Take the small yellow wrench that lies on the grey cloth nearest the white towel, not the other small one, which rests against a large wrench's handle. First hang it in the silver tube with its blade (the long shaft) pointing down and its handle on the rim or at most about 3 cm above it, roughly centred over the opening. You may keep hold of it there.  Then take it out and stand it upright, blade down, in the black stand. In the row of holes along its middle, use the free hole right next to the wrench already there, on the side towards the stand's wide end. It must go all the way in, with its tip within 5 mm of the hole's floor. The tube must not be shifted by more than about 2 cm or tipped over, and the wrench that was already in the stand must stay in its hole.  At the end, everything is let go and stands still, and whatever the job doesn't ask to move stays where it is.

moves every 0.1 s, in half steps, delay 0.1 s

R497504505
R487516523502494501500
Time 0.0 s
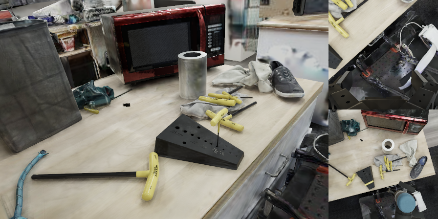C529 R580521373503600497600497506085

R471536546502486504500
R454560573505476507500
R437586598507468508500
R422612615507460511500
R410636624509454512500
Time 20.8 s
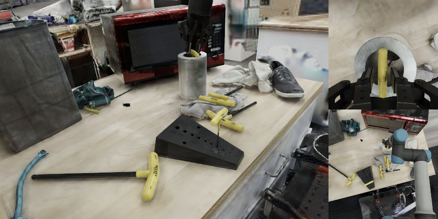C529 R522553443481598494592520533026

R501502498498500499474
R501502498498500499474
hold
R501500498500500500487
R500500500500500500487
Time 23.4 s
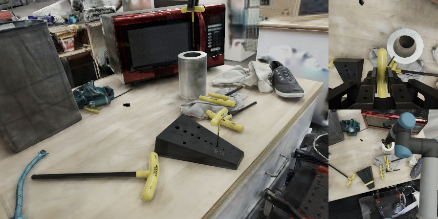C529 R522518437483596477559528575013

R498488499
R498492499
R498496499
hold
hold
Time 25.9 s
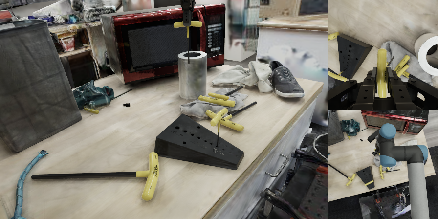C529 R515528411496597475513525596013

R494586291501376498490
R506586293498376499490
R518582300498380499490
R526576314497388498490
R533568334496398500490
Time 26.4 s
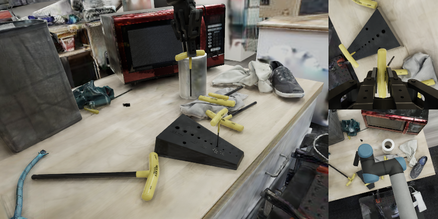C529 R515542380512597478454525585013

R533558358496410500490
R532548385496426500490
R525534417497446498490
R517520447498466499490
R511510469498480499490
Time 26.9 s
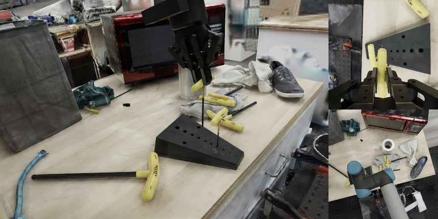C529 R519550362521596482425528560013

R506502485500490500490
R502500492
R501498498
hold
hold
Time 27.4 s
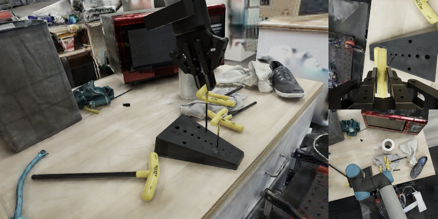C529 R520550360522596483422528557013

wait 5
R505512496
R516536488
R522548485
R519542488
R515532490
R509518496
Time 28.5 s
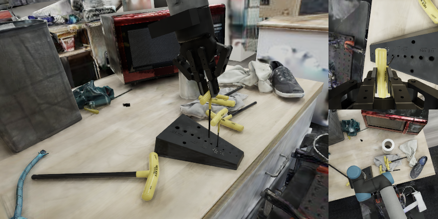C529 R522555358522596483422528557013

R505510499
R503504499
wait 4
R500502500
R501504498
R501506498
R501506498
R501506498
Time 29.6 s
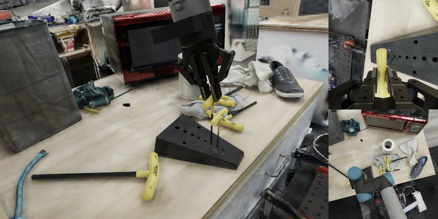C529 R523556358522596483422528557013

R500506500
R498508499
R498508499
R498508499
R500510500
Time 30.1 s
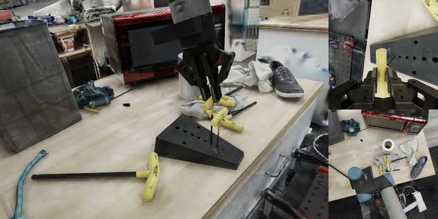C529 R523557358521596483422527557013

R500510500
R501510498
R501512498
R501512498
R500512500
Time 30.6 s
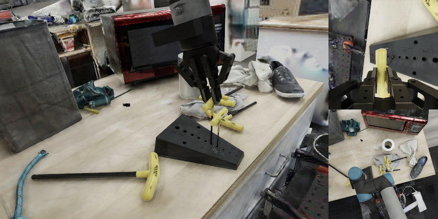C529 R523558358521596483422527557013

R498514499
R498514499
R498512499
R500512500
R501512498
